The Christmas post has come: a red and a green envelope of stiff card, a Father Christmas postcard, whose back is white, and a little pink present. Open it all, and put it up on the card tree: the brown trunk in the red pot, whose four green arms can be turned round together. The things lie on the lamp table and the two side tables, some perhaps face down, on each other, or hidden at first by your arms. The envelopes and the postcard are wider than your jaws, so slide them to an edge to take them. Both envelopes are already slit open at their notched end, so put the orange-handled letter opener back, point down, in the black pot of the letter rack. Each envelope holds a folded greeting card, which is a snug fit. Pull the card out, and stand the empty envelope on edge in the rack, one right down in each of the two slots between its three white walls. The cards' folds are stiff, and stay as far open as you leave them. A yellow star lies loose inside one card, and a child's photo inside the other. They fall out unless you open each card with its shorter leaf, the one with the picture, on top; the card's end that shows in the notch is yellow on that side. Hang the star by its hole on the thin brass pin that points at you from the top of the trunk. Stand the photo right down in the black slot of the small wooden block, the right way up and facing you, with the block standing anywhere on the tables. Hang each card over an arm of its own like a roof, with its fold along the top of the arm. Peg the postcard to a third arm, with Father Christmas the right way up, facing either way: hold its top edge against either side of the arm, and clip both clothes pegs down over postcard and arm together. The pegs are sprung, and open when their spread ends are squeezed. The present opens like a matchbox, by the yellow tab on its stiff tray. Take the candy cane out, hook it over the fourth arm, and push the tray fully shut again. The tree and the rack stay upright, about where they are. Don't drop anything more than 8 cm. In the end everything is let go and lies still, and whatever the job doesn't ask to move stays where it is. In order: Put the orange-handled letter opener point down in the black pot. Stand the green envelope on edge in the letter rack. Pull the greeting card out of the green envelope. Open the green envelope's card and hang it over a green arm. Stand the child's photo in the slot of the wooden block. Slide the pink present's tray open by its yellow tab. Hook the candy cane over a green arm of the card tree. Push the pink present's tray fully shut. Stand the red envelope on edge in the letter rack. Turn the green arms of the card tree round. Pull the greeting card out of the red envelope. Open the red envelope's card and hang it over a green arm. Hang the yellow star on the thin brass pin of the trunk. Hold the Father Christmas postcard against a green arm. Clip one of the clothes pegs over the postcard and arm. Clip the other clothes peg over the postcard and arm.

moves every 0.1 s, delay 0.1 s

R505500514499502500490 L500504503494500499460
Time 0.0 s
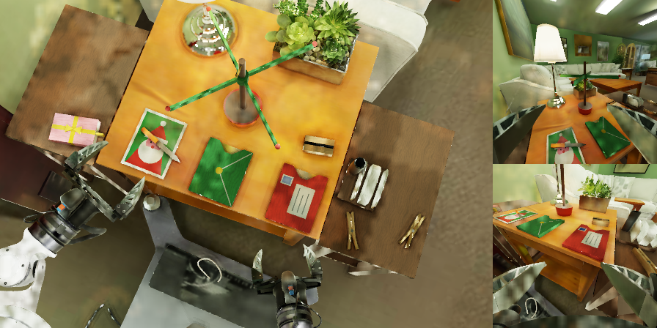C577 R522827271492552585599498511107e559732161 L435773315568505573573501432102e382736188

R511499528498504501490 L500509506488500499460
R513495537498505501494 L500508507488500499460
R514496537498504500500 L500507507488500499467
R513497537498504500500 L500508508487500498479
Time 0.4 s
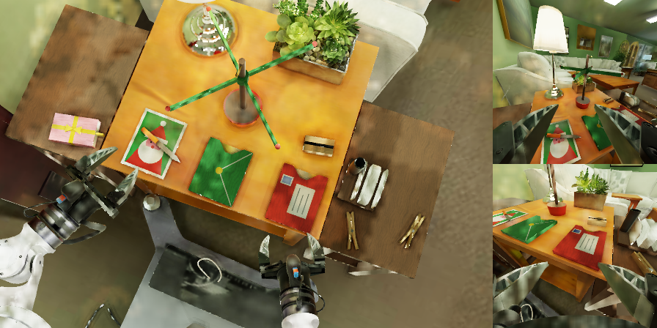C577 R526826281495555583600499506099e558735165 L435777317568517572573489433051e380736190

R514497536498505500500 L500507508488500498491
R513496536499505501500 L500508508488500499500
R513497537498505501500 L500508509488499499500
R513497535498505500500 L500506509489499499500
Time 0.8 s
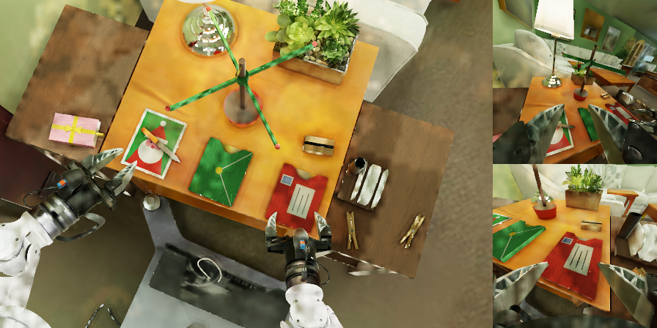C577 R532826296501559581600500499099e555740174 L435782320568530567574473438043e377737194

R513495537499505500500 L500507508488498499500
R514497536498505501500 L500507509487498500500
R514497536498505501500 L501506509488498499500
R513497536498505500500 L500506510489498499500
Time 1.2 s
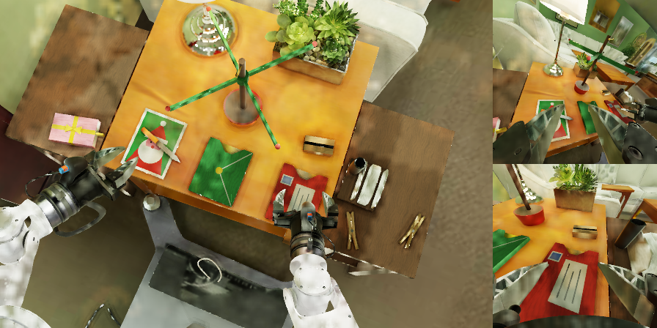C577 R537826310506562579600500492099e552744184 L435786323566541562575461446043e376739200

R513498536498505500500 L500508509488497500500
R513497536498505500500 L500508509488497500500
R513497536498505500500 L501506509489497500500
R513497536498505501500 L500507510488496500500
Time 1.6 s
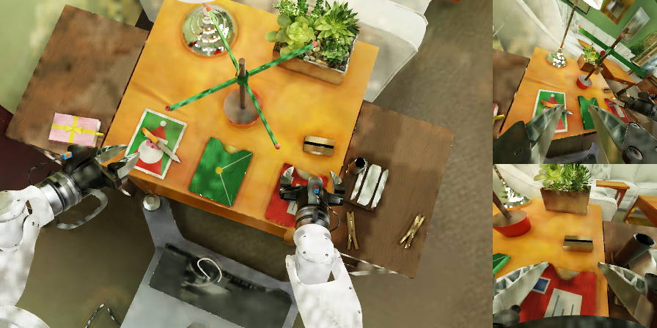C577 R541825322511564576599500486099e549746194 L435789325564551557577453457043e377742205

R513497535498505501500 L500507509488496500500
R508498521499503500500 L500509511486495500500
R502498508 L500511512484493500500e507511528
L501510515484492500500e491500534
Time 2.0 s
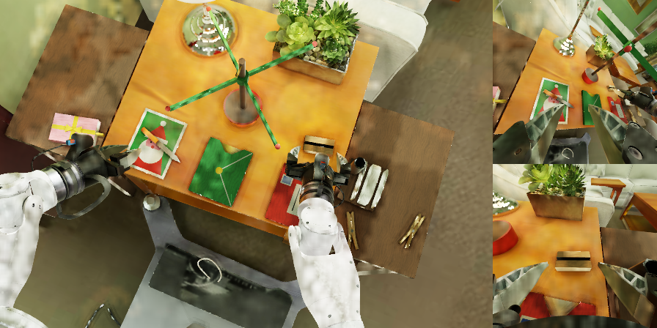C577 R545824331514565575598500482099e546746203 L435794328559563550580445474043e379745214

L501513513483493502500
L500516511482493503500
L500514511483492503500e491494539
L499514511483492504500e499497538
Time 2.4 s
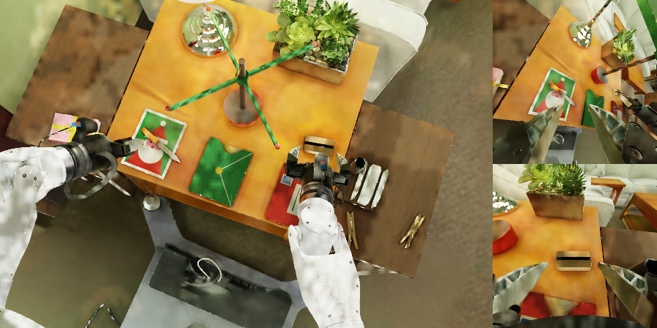C577 R545824330514565574598500482099e546746203 L435800333552576538583444499043e376745228

L499514512484491504500
L501513514485490504500
L501513513484490504500e499489542
L501513513485490505500e497484543
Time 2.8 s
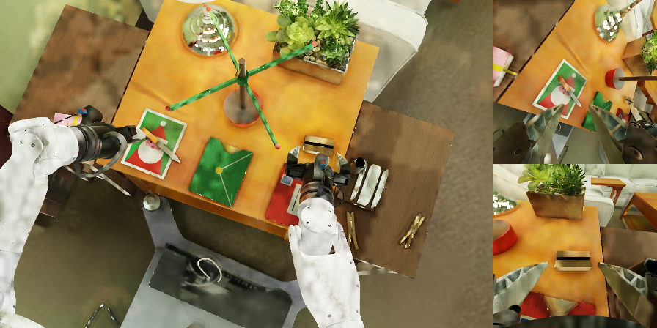C577 R545824330514565574598500482099e546746203 L436806336544586525583450524043e379744243

L496515513485489507500
L501514511485489506500
L502512513486489506500
L503512513486488507500e520488539
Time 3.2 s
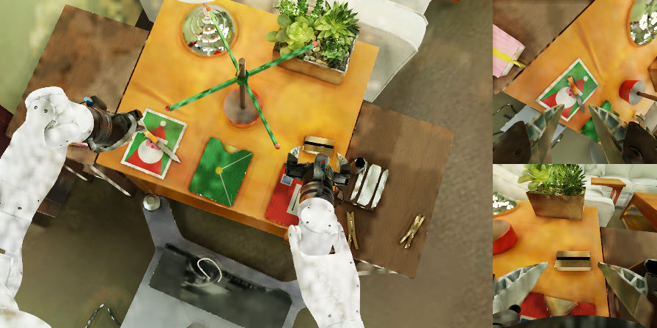C577 R545824330514565574598500482099e546746203 L434812340531594512582467547043e383740258

L502512512486488507500e520484539
L497512512488489508500
L500510510490490507500
L502507508492492505500
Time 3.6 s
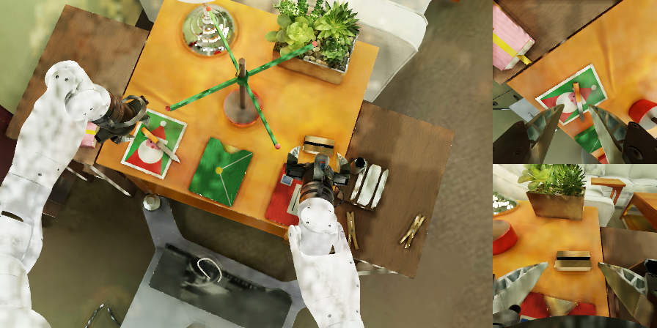C577 R545824330514565574598500482099e546746203 L434818344520598498575486565043e392735271

L501503506496496503500e507488516
L500503504497497503500e503487514
L496505504496496504500
L499505504495495504500
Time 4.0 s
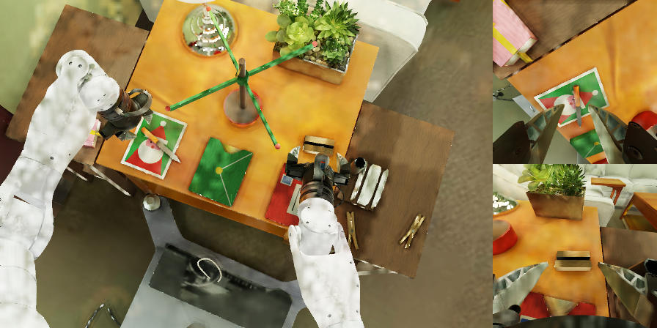C577 R545824330514565574598500482099e546746203 L434820346516598493571493570043e399731277

L500505504496495504500
L501504505496495503500
L500503504496496502500e512487513
L501501503e505491508
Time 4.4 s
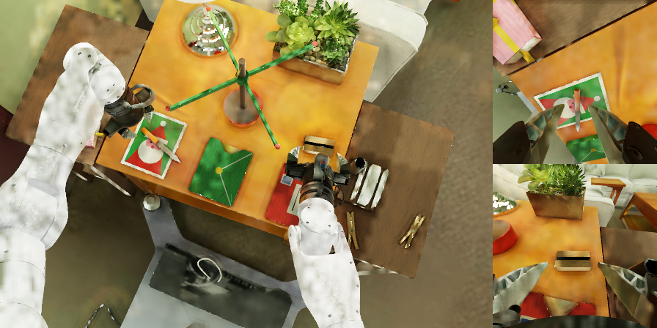C577 R545824330514565574598500482099e546746203 L435821347514598489567499574043e403729281

L497500502
L497500500
hold
hold
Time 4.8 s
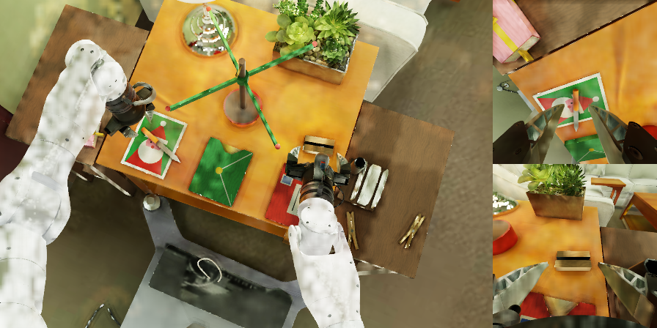C577 R545824330514565574598500482099e546746204 L434821347513599489567500574043e405727283

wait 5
R501507506 L501509500
R503512512 L501516500
R501511512 L502516499
R501509510 L501512500
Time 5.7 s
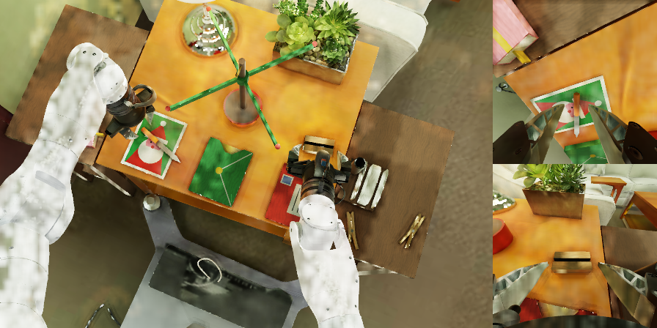C577 R546828334514565574598500482099e544746207 L434826347513599488567500575043e407727283

R500508509 L502509500
R500506508 L502508499
R500504507 L502507500
R499502504 L501504500
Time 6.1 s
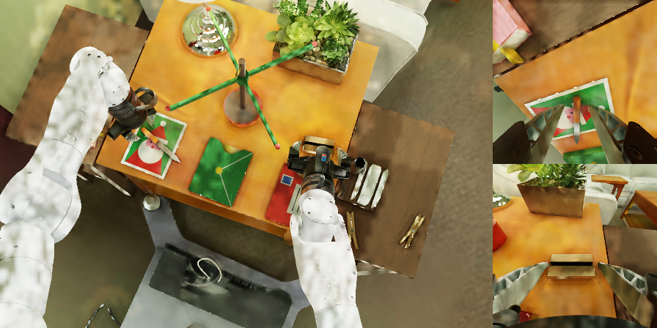C577 R547831336514566574598500482099e542745211 L434830347513599488567500575043e410726284

R499502504 L502503500
R499503505 L502505500
R499504506 L502506500
R499504506 L502505500
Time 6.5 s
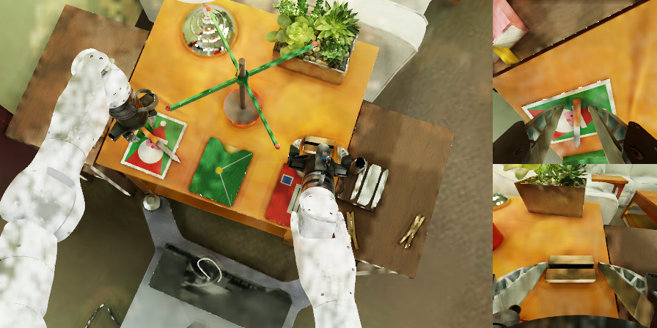C577 R547832338514566574598500482099e540745213 L434831347513599488567500575043e412726285

R499502504501500500460 L502502500500500500460
R499500502501500500460 L502501500500500500460
R498500500500500500460 L501501500500500500472
R498500500500500500460 L501501500500501500490
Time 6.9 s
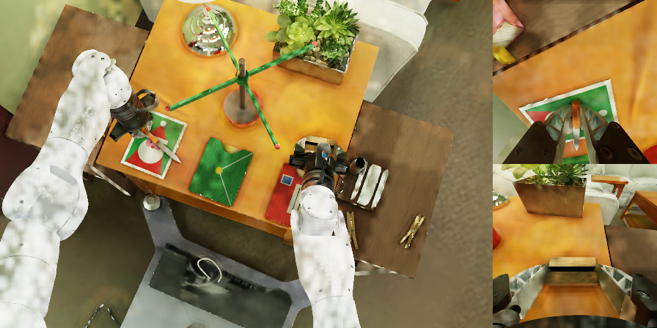C577 R547832339514565575598500481076e540745215 L435832347513598488566500575012e412726285

R498500500500500500460 L501501500501501500489
R498500500500500500460 L501501500501500500489e496501499
R498500500
R498500500
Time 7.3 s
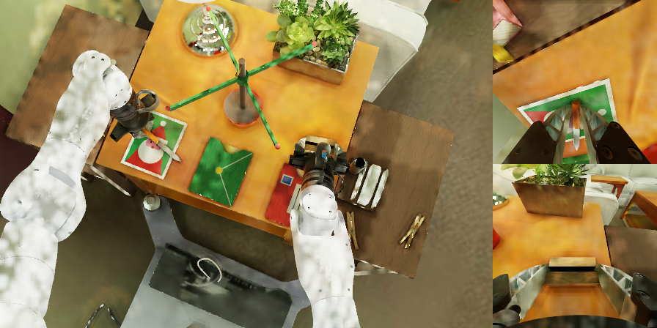C577 R547832339515565575598500481076e539745214 L435832347513599489567499575012e411726284

R498500500
R498500500
R498500500
R498500500
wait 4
R499497500 L501488497
R499494500 L503476495501501500490
R489494502501509500490 L504481499502502499490
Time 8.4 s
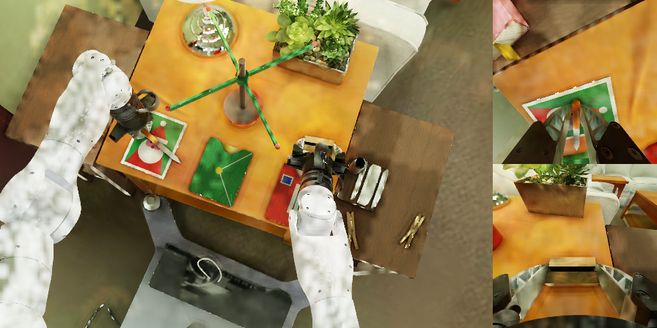C577 R547832338517565574598499479076e536746215 L435827346512599490567499574012e407727283

R479496503501517500490 L504494500
R460498504501518502490 L502500499
R462497505501519502490
R478502503500512502490 L501498501
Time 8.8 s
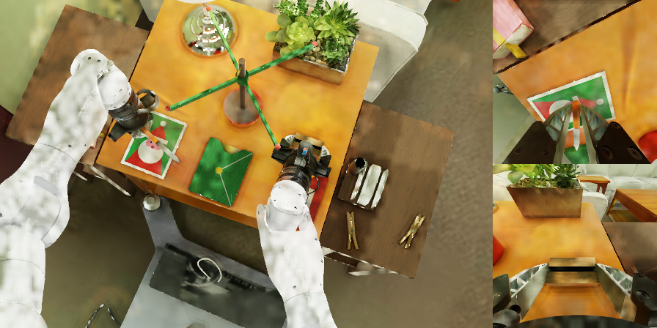C577 R537830339534565568590499456076e528748217 L435826346513599490567499574012e404729281

R489507501500504501490 L501498501
R504505499
R503501501 Le498495503
R502500501500500500523 Le498495503
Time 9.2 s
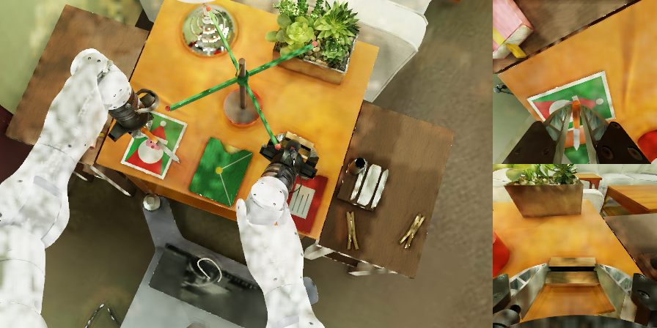C577 R533832339535565567588500453076e522748220 L436826345514599490567499574012e404728282

R502500501500500500523 L498500502
R502500500500500500520
R503500500
R503500500 L502499501
